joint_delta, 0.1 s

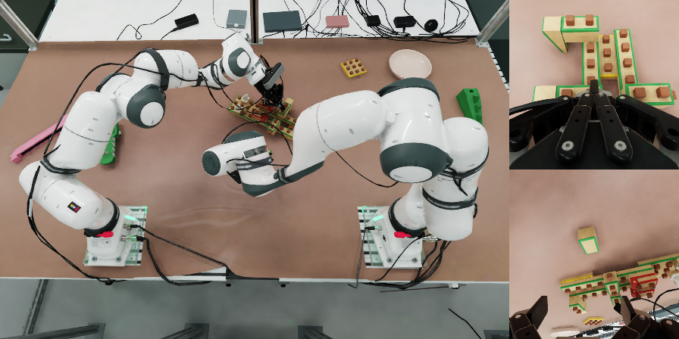R joints 79 25 -2 -110 -41 108 -34, 261 -32 144, 54 -39 -75, 68 72 11, 88. L joints -33 59 -14 -65 -39 124 102, 485 -122 88, -37 -59 -71, -85 52 1, 0. Camera -268 -27 1087, 42 2 -91, 0 -100 -2

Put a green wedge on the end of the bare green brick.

R521535503530471482412499 L488515514499514516497501
